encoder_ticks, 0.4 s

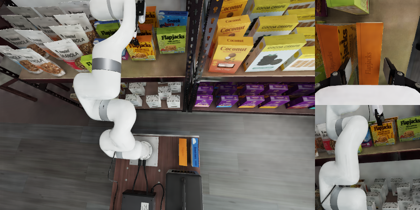R joints -4 19 -129 0 101 89, 555 -34 805, 17 0 -99, -99 4 -17, 63. Camera 0 -250 1346, 32 16 -93, 5 -99 -15
2008,2262,579,2045,3194,3056,63

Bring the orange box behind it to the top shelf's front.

2008,2294,581,2045,3214,3052,24
